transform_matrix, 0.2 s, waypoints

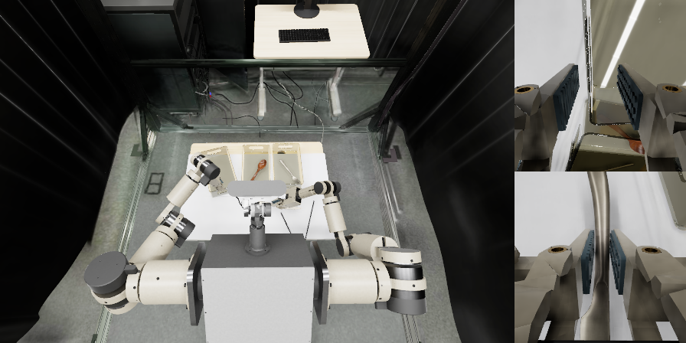R 417 -81 46, 11 58 -81, 98 -17 1, 12. L 495 184 101, 9 -19 -98, 96 29 4, 31. Camera -92 -6 1303, 48 1 -87, 0 -100 -1
right matrix: 0.135 0.985 0.108 0.417 0.797 -0.173 0.579 -0.081 0.589 0.008 -0.808 0.046; gripper: 0.012
left matrix: -0.276 0.957 0.095 0.495 0.938 0.289 -0.190 0.184 -0.209 0.036 -0.977 0.101; gripper: 0.031

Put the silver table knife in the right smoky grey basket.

right matrix: 0.133 0.985 0.111 0.418 0.796 -0.172 0.580 -0.080 0.590 0.011 -0.807 0.060; gripper: 0.000
left matrix: -0.276 0.956 0.095 0.495 0.938 0.290 -0.189 0.184 -0.209 0.037 -0.977 0.101; gripper: 0.032
